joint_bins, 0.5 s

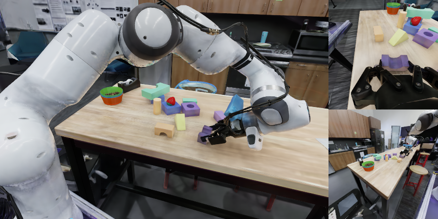R joints -25 48 -30 -85 54 75 23, 482 -283 23, 5 83 -56, 100 -4 3, 74. Camera -141 -401 478, 78 38 -49, 45 -89 2

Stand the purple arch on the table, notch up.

128 128 128 128 128 127 128 252
